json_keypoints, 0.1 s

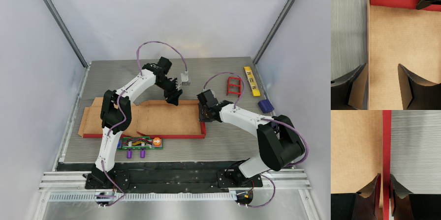R 301 -166 40, 49 3 -87, -1 -100 -3, 11. L 390 -32 97, -11 -71 -70, -99 0 16, 50. Camera -112 24 853, 50 1 -87, -1 -100 -2
{"right": {"points": [242.8, -169.4, 144.4, 301.1, -150.8, 40.0, 301.0, -181.4, 39.0]}, "left": {"points": [403.1, 53.5, 180.5, 355.4, -31.7, 102.5, 424.4, -31.6, 91.5]}}

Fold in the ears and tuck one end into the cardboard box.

{"right": {"points": [242.0, -175.3, 144.4, 300.4, -166.0, 39.6, 300.0, -186.0, 39.5]}, "left": {"points": [408.4, 57.2, 204.8, 367.6, -31.1, 126.3, 437.8, -32.0, 122.2]}}
